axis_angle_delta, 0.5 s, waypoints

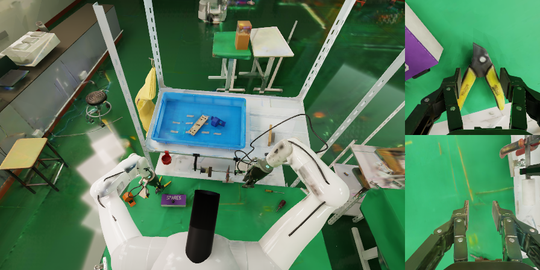R 417 -232 265, 11 23 -97, 98 -17 8, 32. L 480 274 27, 17 -9 -98, 45 89 0, 52. Camera -117 1 1281, 65 1 -76, 4 -100 3

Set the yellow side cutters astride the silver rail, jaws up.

right gripper: 3.3
left position: -6.8 -10.0 12.4; rotation: -0.57 0.42 0.70 31.7; gripper: 1.1
